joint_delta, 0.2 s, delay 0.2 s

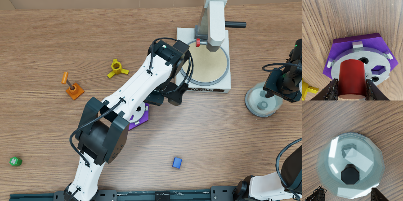R joints -17 95 74 -57 3 11, 325 -369 128, 19 -12 -97, -50 -87 0, 43. L joints -37 125 110 -85 -10 63, 320 42 104, -3 24 -97, -98 19 8, 25. Camera 26 45 903, 33 -1 -94, -3 -100 1

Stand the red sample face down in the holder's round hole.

R500500500500500500501 L495524516465390428475
